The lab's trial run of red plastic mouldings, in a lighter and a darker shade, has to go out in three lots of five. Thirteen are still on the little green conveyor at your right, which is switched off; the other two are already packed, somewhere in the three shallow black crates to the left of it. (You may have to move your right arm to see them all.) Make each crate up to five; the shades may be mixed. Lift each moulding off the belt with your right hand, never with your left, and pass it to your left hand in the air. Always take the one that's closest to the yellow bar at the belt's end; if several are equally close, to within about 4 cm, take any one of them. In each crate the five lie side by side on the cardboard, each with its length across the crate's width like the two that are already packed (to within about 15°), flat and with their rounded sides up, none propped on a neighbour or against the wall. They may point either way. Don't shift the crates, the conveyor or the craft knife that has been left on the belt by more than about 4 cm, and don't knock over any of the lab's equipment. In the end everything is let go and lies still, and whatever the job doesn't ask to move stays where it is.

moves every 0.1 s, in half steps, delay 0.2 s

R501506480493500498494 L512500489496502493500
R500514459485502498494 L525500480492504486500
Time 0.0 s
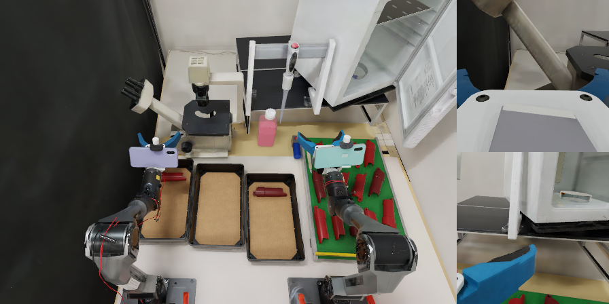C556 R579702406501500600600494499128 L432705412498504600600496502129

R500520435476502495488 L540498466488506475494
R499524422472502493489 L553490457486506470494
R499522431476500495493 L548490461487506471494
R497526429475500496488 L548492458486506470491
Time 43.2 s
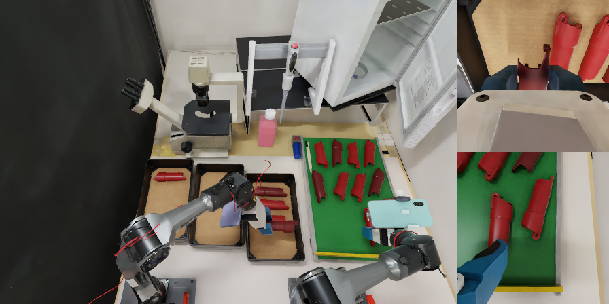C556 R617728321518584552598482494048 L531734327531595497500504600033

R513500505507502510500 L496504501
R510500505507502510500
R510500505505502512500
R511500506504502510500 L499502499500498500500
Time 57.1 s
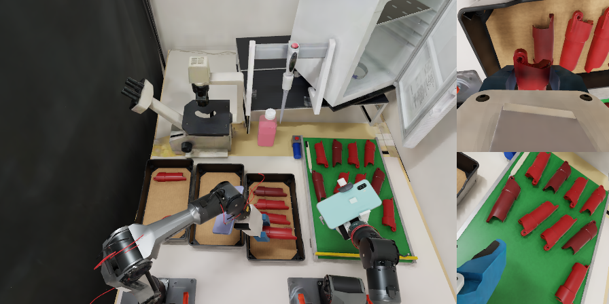C556 R587717335507572569589464528045 L528730320534594502509495600036

R548512499492526512500 L498518477493494507500
R550510501494524514500 L498516483494496505500
R558512501494526517500 L498514483496496504500
R554510502495524515500 L499512484
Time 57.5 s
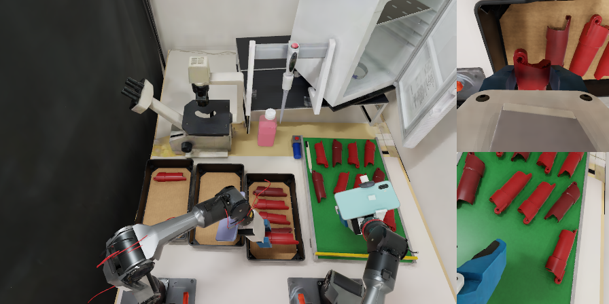C556 R599721334518576562595470510045 L529733316531595499503500600036

R557512502496522517500 L499510487
R565514503499522520500 L499510490497498503500
R565514503499522520500 L500508492
R568514506502520520500 L499508493
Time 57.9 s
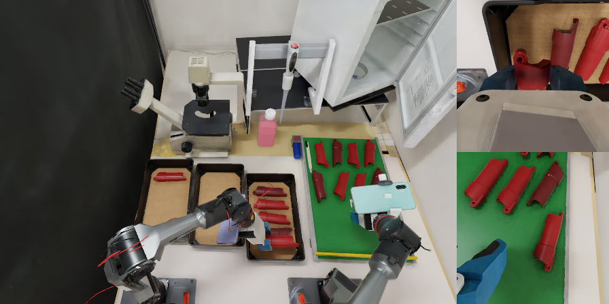C556 R610723333521579557597477497045 L529734315530595497502502600036

R571514506505518520500 L499506493
R571514506508518520500 L500504494
R546510506506512516500 L500504494
R539506507507508513500 L500504494
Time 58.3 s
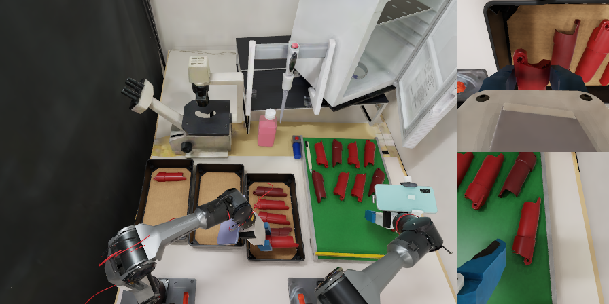C556 R622726333520582554598487484045 L529734314530595497501503600036

R537506507508506512500 L499504496
R535506506508506512500 L497504497
R527506505508504509500
R520504506507504507500
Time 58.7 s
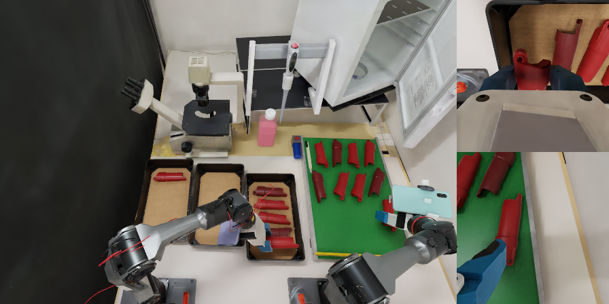C556 R631728333519581555597493478045 L529735314530595497501503600036

R515502508505502509500
R515502508505504509500
R515500508507504507500
R511502506507502507500
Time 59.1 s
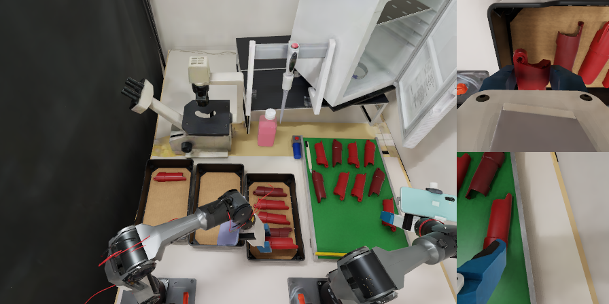C556 R635730333518581556597495475045 L529735313529596496501503600036

R512502508505502506500
R507500507505502506500
R502498509503500506500
R500496508
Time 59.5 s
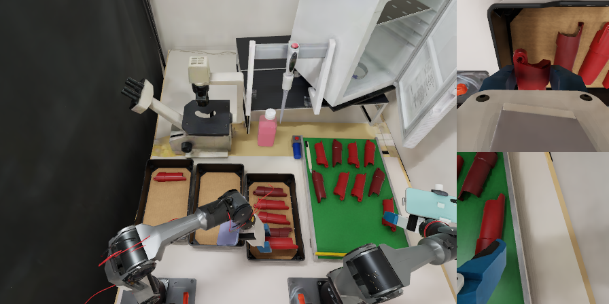C556 R637730332518580557596497474045 L529735313529596496501503600036

R498496507
R494498505503500506500
R491500505503500506500
R494500505
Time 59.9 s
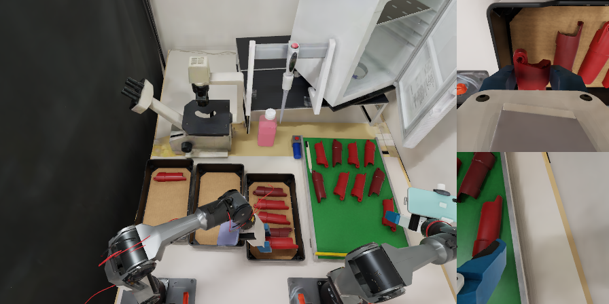C556 R639730333518580557596497473045 L529735313529596497501503600036

R496498504
hold
hold
hold
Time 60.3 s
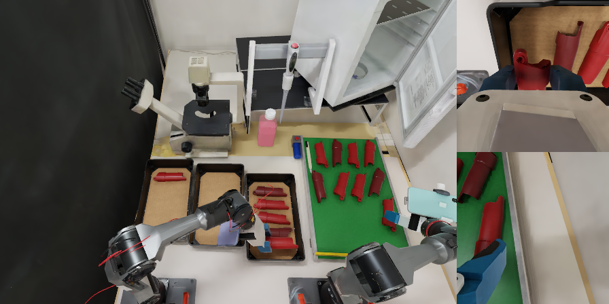C556 R638730333517580558596499474045 L529735314529596497501503600036

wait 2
R501522507 L501530501
R501542513503500500500 L503560503
R498544513 L503560503
R502546511 L506560503
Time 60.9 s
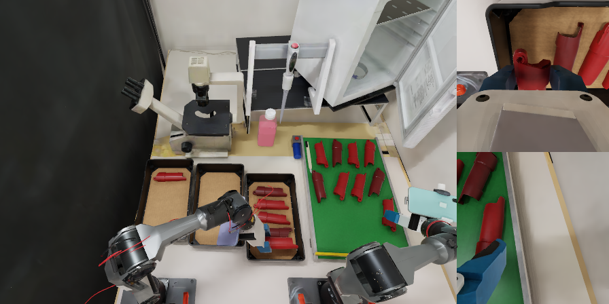C556 R638731334516579559596500473045 L529737314529596497501503600036

R504544510 L506558503
R505540509 L506554503
R503536506 L506546503
R501524504 L504530502
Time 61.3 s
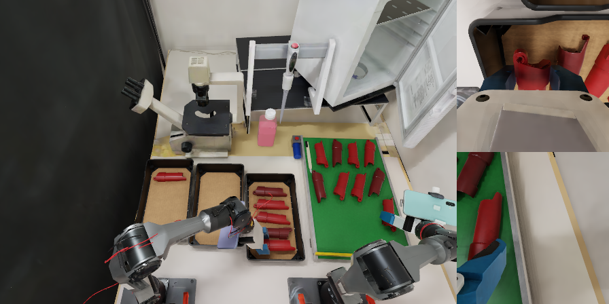C556 R638738336515579560596502473045 L528747315529596498501502600036

R500518503 L504520502
R501512501 L503512500
R500508500 L500508500
R499508499499500499494 L499506499496498501514
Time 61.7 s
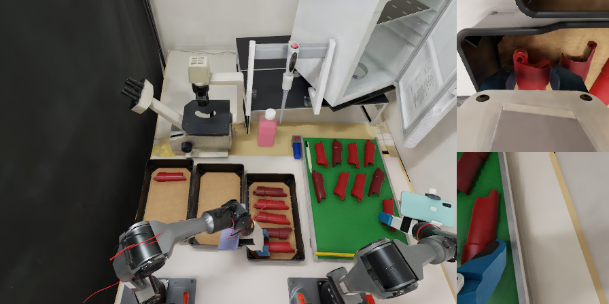C556 R638741336516579560596501473045 L529751315529596498502502600036

R499506499499500499494 L499506499496498501509
R497506500499498499488 L500506500
R499506501499498499488
R500504500499498499488
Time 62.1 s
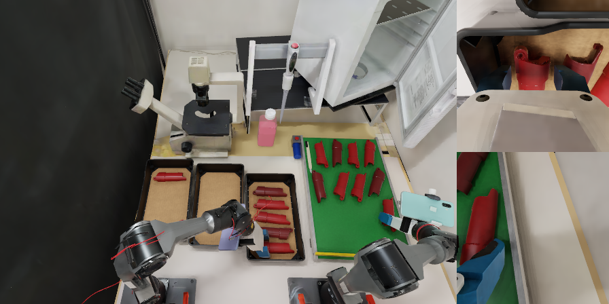C556 R638741336516579560596501472038 L529752314529596497502503600046

R500502500497500500488
R500502500499500501494
R499502499499500501494
R499484496500500500494 L500484497
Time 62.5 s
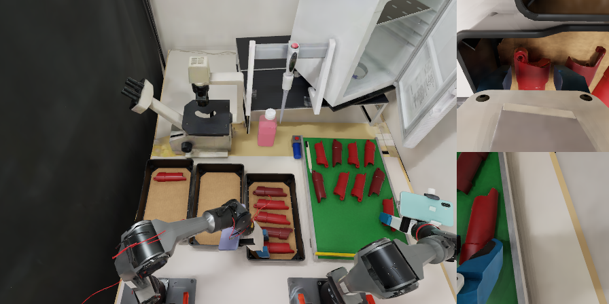C556 R638742336516579560596501473035 L529752315529596497501503600045

R497466494500500500504 L500470494
R486442491499498499500 L499444493
R475420488497496497500 L496424493
R449428489496490493500 L491414502504502499500
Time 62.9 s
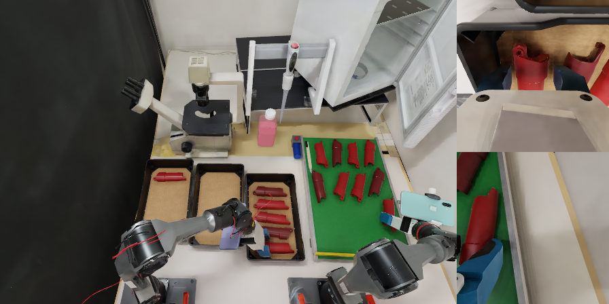C556 R638740336517579559596500472035 L530750315529596496501504600045

R427444494493486490500 L487418509507506496500
R422462495493486490500 L485432514507506496500
R417476495495484488500 L481442526509510495500
R413484494495482486500 L476446536513514493500
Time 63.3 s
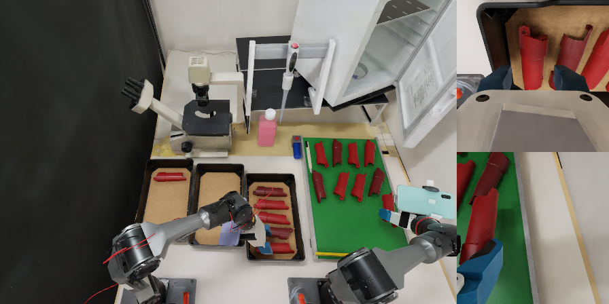C556 R631729336518579559597495478035 L530739314530595496502504600045

R411486495495480483500 L473448541514518492500
R412486496498478483500 L473448544515520489500
R419484498501478480500 L474450546516520488500
R431486499502480482500 L477456540515520489500
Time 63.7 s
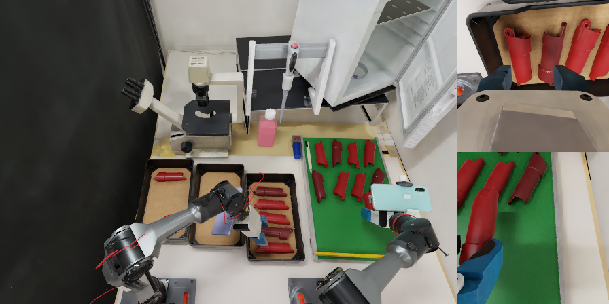C556 R616727336516579559599487490035 L526731321533594499509498600045

R432484500505476482500 L477458540516520491504
R431484499508472482500 L477458543516520491500
R445486499508476485500 L480464535514516492500
R441486500509474486500 L482466533514518492500
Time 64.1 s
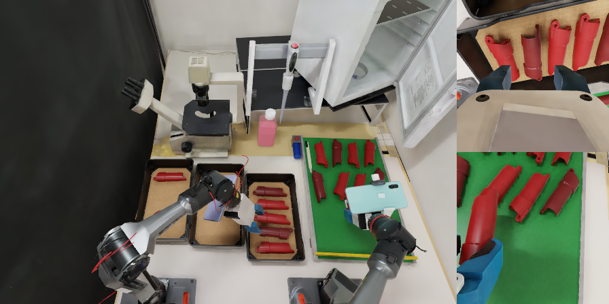C556 R602725337514577562597478506035 L522726329537593502519490598047

R436484502510470488500 L480468535514518492500
R450486502507478490500 L483472526513514493500
R449486504509474492500 L483474526513516493500
R442482505509470492500 L482474528514516495500
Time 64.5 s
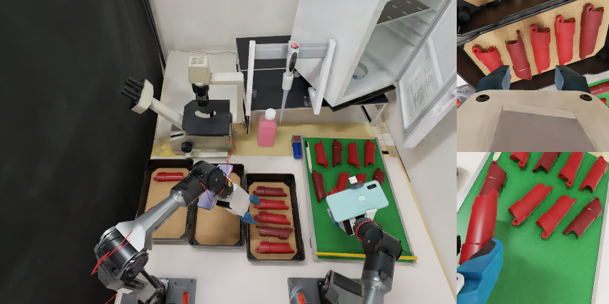C556 R589724337506574567593472522035 L518722336541591505528482594048

R455486504509476492500 L486476521510514496500
R447486505507472493500 L486478521510512496500
R442486508507470493500 L485482522510512496500
R454486507506476495500 L488488516509510498500
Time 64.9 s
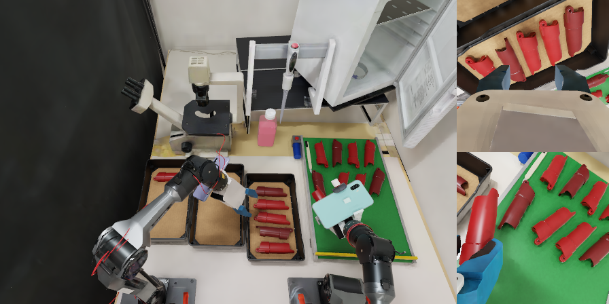C556 R579723338496572570587469537035 L516720341543590508534475591048

R449484509504476496500 L491488517507510499505
R442482510504472496500 L491490517507510499505
R449482512504474496500 L491492514504510499500
R443480515504474496500 L491496511504510499500
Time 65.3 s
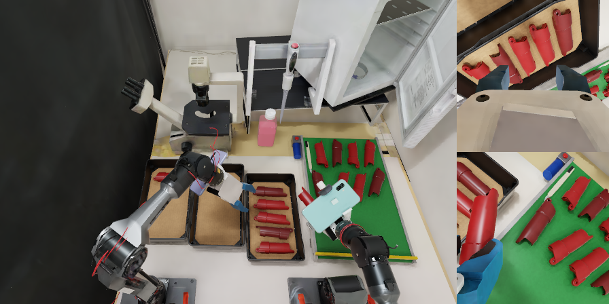C556 R568723338485572568579467551035 L514718345545589510539470587051

R434480517503472494500 L493496510504508499500
R436478516503474494500 L494498508503506500500
R431478517504476496500 L495496507503506500500
R427478518504476496500 L497498506
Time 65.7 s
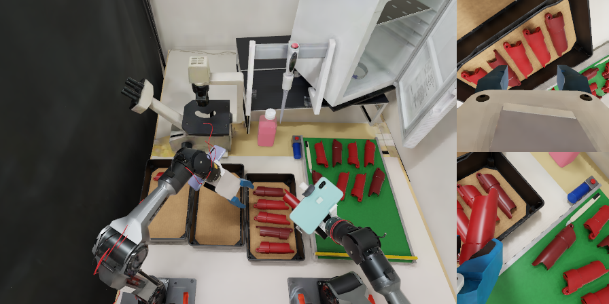C556 R557722338475573564568466565035 L512717348546588511543467584053

R424480518504476496500 L496498504501506499500
R450480516504486496500
R458482517506490497500 L499500499
R463482515506492497500 L500500497
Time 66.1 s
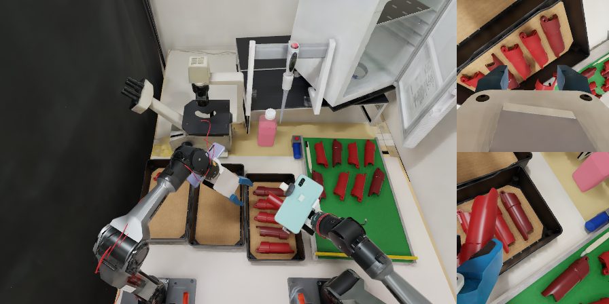C556 R545722339467574558556466575035 L511716350547588512545465582053

R461484517506490497500
R465482516506492497500 L500500497
R471482516506494500500
R478484515506496500500 L501500499
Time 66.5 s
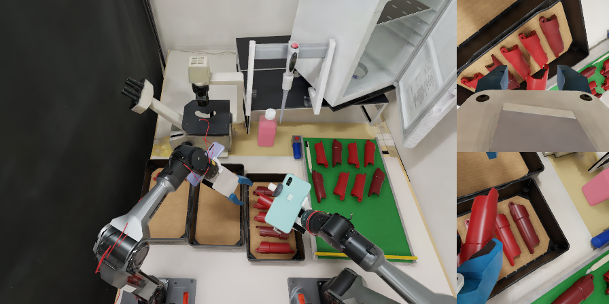C556 R538722339465576556550465579035 L511716350547588511545465582053

R481482515506498500500
R481482515506498500500 L500498500501502501500
R484482515506498500500
R484482515506496500500
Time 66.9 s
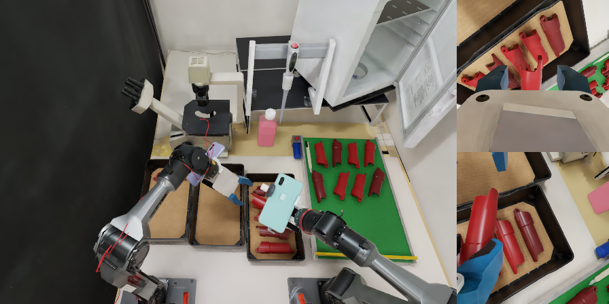C556 R534722339464576554547464581035 L511716350547588511546465582053

R488482514506498500500
R494482514506498500500
R497484514
R499484514
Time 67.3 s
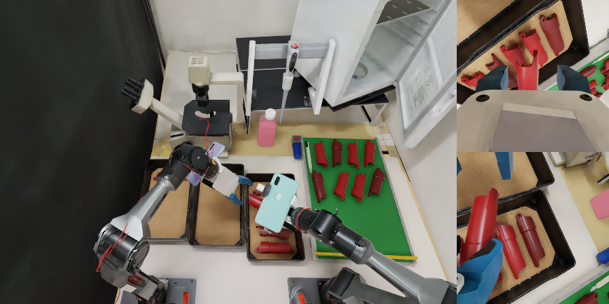C556 R531722340464576553545464582035 L511716350547588511546465582053

R499484514
R501484513506502500500
R501486510
R502492509
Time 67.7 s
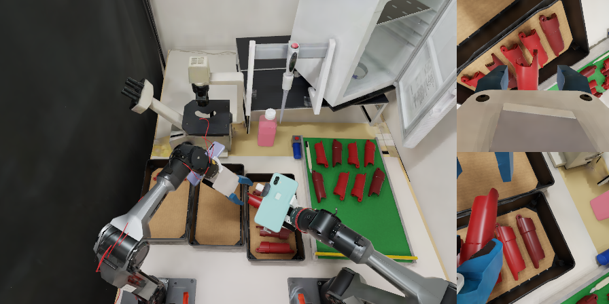C556 R531722340463576554545464582035 L511716350547588511546465582053

R501496504
hold
hold
hold
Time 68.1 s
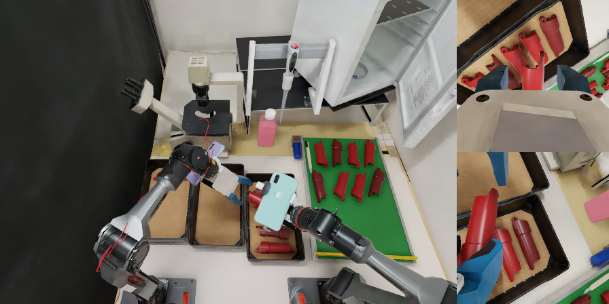C556 R531720341464575555545462581035 L511716350547588511546465582053

hold
L517520501499500493500
L535538500501500486500
L547542498501498486500
L554532497500498489500
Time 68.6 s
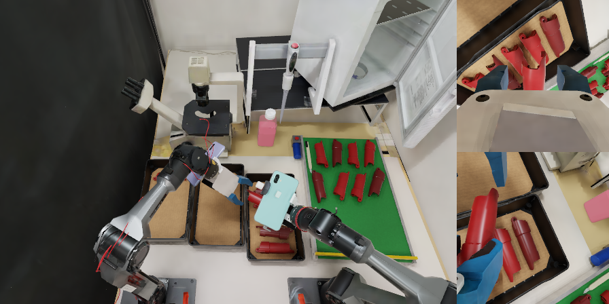C556 R531720342464575556545462581035 L511717350547587511546465581053

L548518494500498494500
L540510493
L527508494499496496500
L518506499
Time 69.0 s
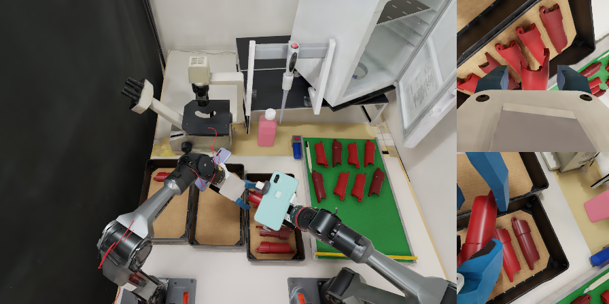C556 R531720342464575556545462581035 L518723349551586511546463580053

L510504502
L508502500
L507502499499496499494
L507502499499496499494
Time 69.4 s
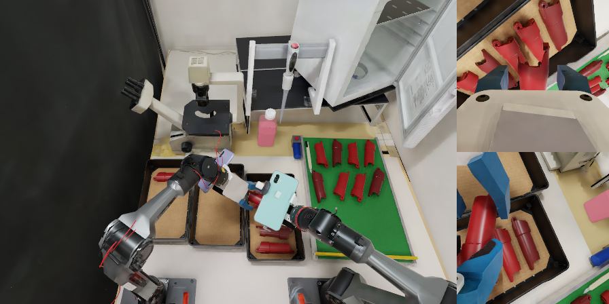C556 R531720342464575556545462581035 L520723349551585511546462580053

L506502500499496499488
L504502502499498499488
L503502500500498497488
L503500500499500499488
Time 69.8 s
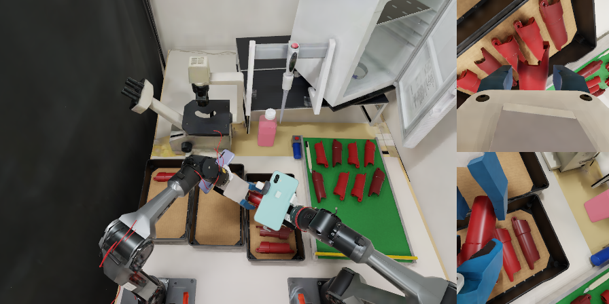C556 R531720342464575555545462581035 L521724348551585511545462581041

L503498500499500499488
L503496500500500500488
L503496500500500500494
L503496500500500500494
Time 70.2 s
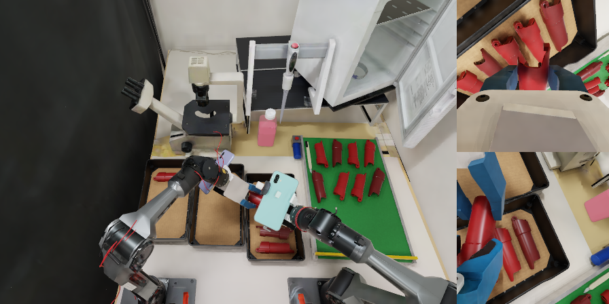C556 R531720341464575555545462581035 L521724348551585511544463581033

R500500500501500501514 L500496500500500500494
R500500500501500501514 L500496500500500500504
R499500499500500503509
hold
